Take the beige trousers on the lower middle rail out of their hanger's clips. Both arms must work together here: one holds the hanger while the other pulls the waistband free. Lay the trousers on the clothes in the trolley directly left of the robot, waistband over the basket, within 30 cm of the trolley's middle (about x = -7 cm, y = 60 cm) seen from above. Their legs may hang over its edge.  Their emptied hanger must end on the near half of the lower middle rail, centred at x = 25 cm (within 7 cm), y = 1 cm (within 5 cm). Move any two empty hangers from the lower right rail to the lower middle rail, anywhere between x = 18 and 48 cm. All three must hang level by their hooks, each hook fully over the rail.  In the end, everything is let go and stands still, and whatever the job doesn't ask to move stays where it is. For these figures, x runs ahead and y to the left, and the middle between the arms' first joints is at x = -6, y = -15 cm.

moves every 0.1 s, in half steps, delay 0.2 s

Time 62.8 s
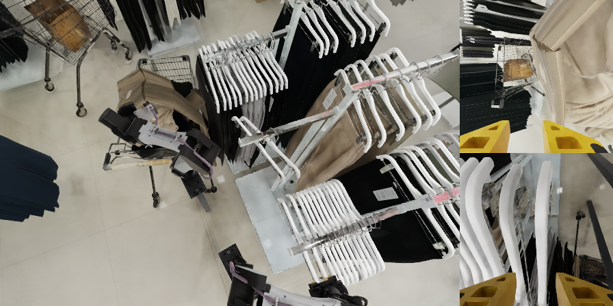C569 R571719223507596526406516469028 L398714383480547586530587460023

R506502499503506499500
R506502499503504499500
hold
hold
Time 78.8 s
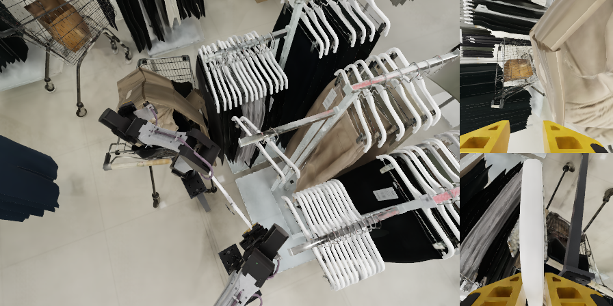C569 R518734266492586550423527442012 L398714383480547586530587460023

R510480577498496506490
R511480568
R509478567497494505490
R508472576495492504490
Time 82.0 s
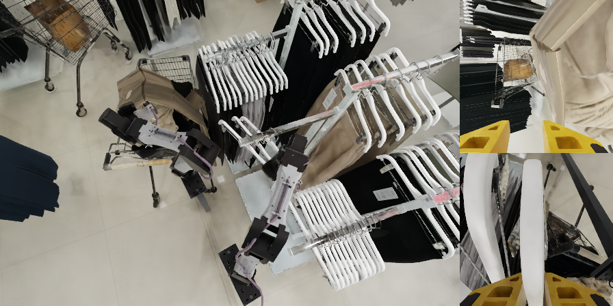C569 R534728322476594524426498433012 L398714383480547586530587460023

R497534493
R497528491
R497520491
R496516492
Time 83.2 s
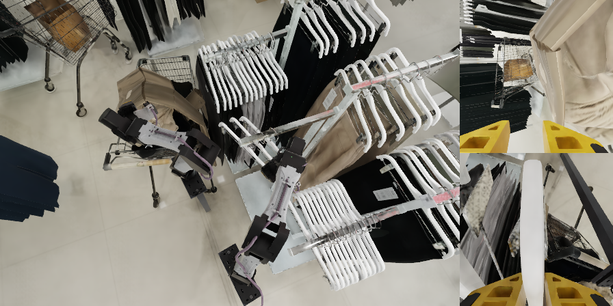C569 R534733321476594523426497433012 L398714383480547586530587460023

hold
hold
hold
hold
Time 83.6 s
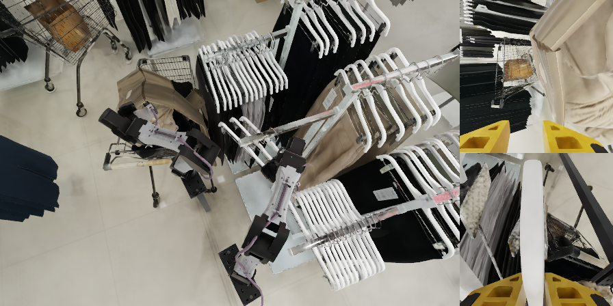C569 R533733321475594523426497433012 L398714383480547586530587460023

hold
hold
hold
hold
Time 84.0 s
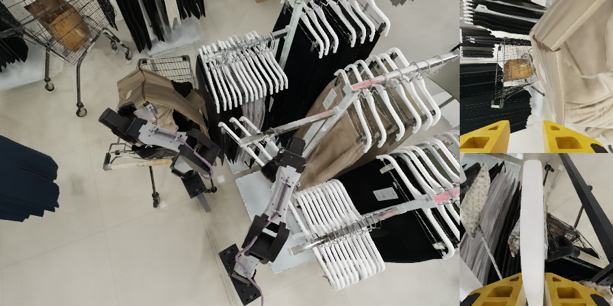C569 R533733321475594523426497433012 L398714383480547586530587460023

hold
hold
hold
hold
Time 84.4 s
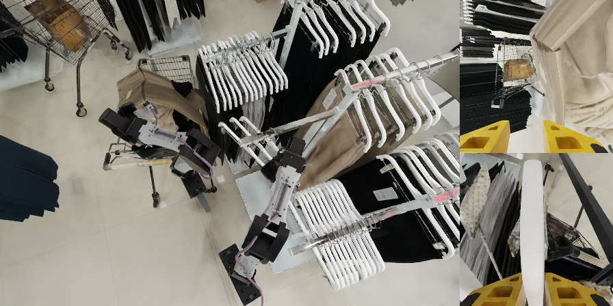C569 R533733321475594523426497433012 L398714383480547586530587460023

hold
hold
hold
hold
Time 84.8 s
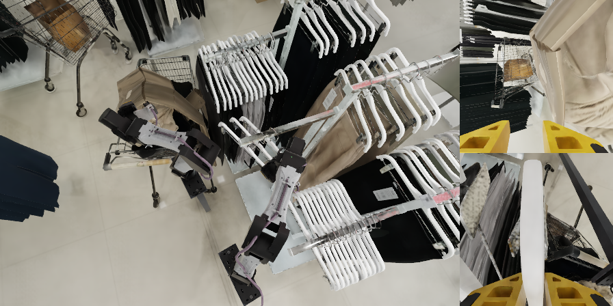C569 R533733321475594523426497433012 L398714383480547586530587460023

hold
hold
hold
hold
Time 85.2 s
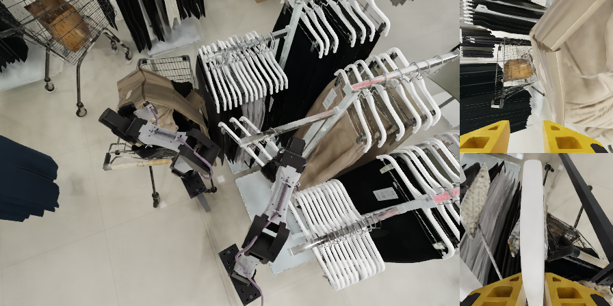C569 R533733321475594523426497433012 L398714383480547586530587460023

hold
hold
hold
hold
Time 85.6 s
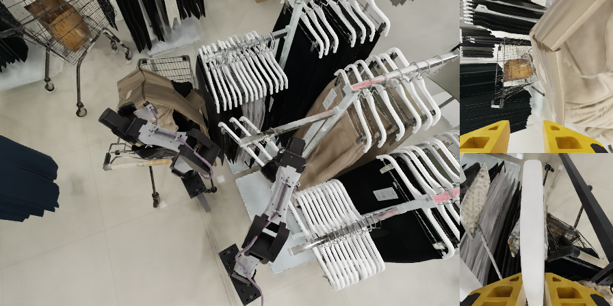C569 R533733321475594523426497433012 L398714383480547586530587460023

hold
hold
hold
hold
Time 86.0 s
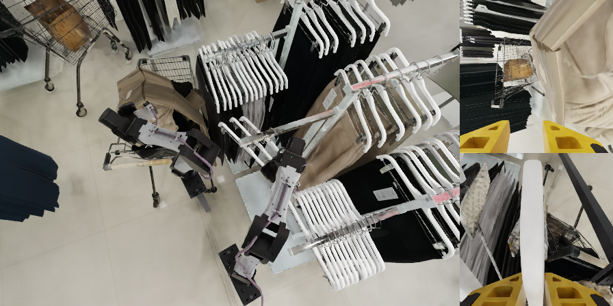C569 R533733321475594523426497433012 L398714383480547586530587460023

hold
hold
hold
hold
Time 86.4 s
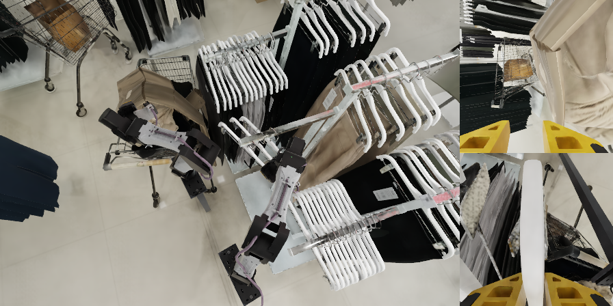C569 R533733321475594523426497433012 L398714383480547586530587460023

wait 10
R500500500500500500514
R500500500500500500510
R500500500500500500508
R494492508
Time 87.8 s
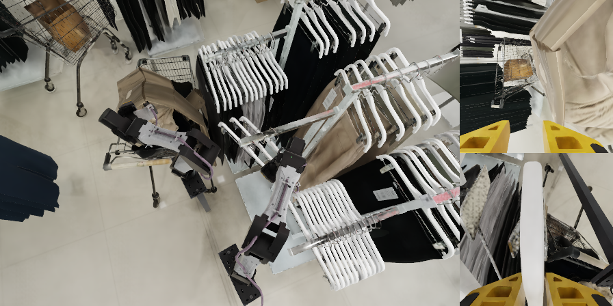C569 R534733321476595522426497433018 L398714383480547586530587460023

R493490510505500503500
R493490510505500503500
R499472504509502501500
R504454498514502500500
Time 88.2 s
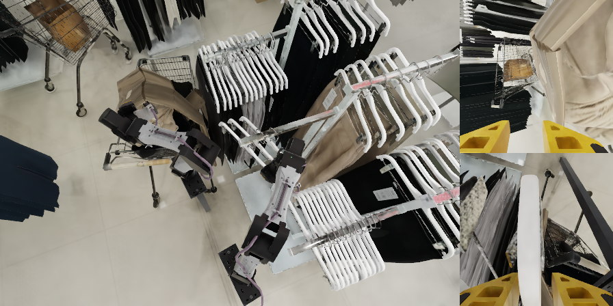C569 R534734320478595521425497433022 L398714383480547586530587460023

R511428488519504496500
R515406479523506494500
R524396455521506495500
R527400441514504497500
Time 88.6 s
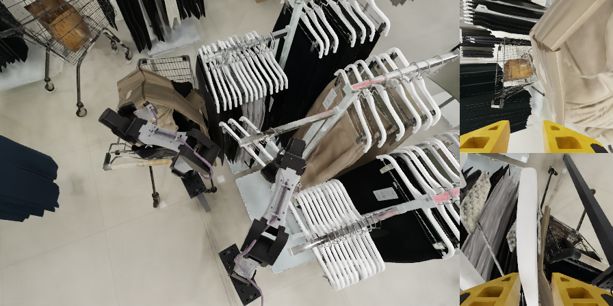C569 R534729319479595525425501434022 L398714383480547586530587460023

R524414448513500499500
R523424467514498497500
R512448486514498497500
R507464500513498499500
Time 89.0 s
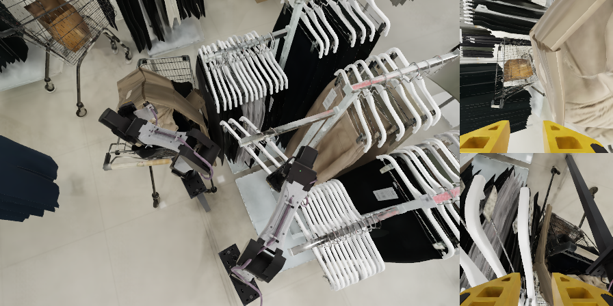C569 R538716309481594527423503436022 L398714383480547586530587460023

R504474505511498498500
R504476508510498500500
R505478506510500500500
R505478506510500500500
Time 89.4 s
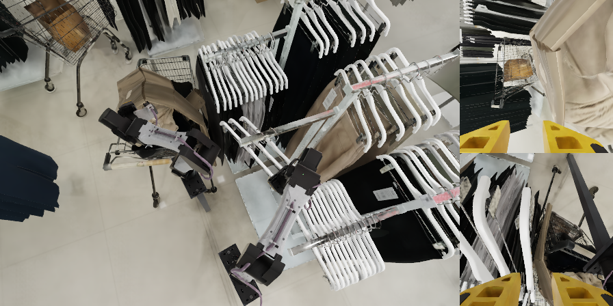C569 R539714307481594529424504435022 L398714383480547586530587460023

R502482504507500500500
R502484504506500499500
R501490503
hold
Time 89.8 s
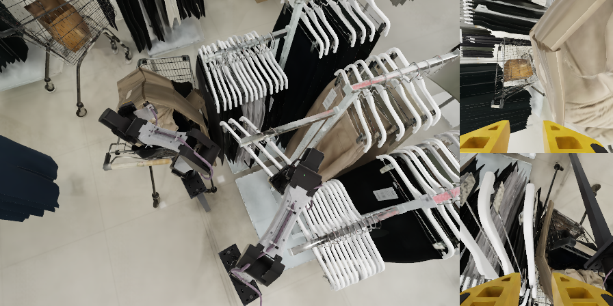C569 R539712308481593531424506435022 L398714383480547586530587460023

hold
hold
hold
hold
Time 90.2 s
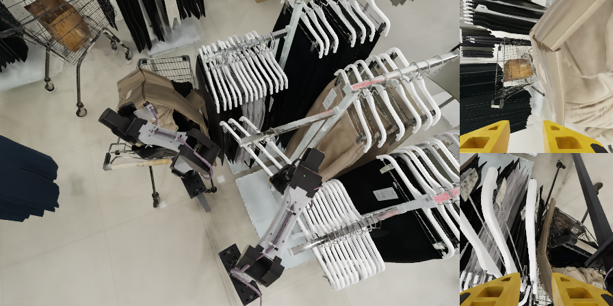C569 R539711308481593533424507435022 L398714383480547586530587460023

hold
hold
hold
hold
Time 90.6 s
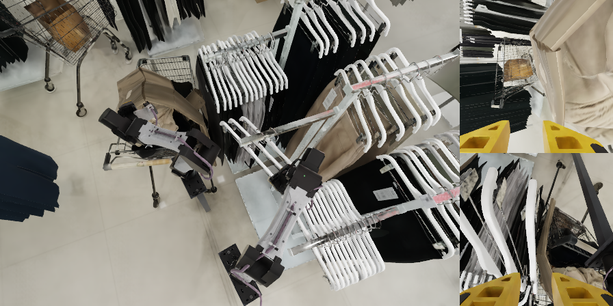C569 R539711308481593533424507435022 L398714383480547586530587460023

hold
hold
hold
hold
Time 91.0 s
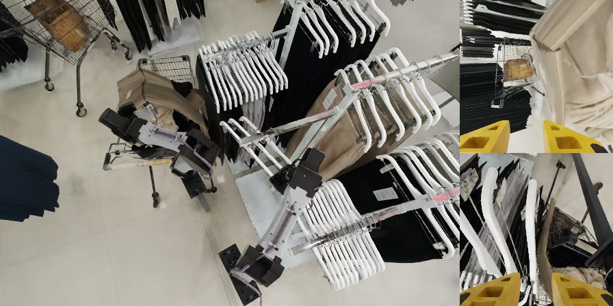C569 R539711308481593533424507435022 L398714383480547586530587460023

hold
hold
hold
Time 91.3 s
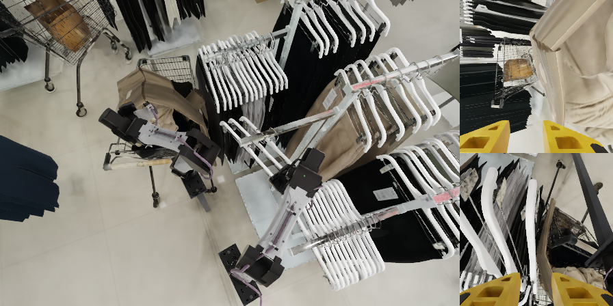C569 R539711308481593533424507435022 L398714383480547586530587460023

hold
hold
hold
hold
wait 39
done
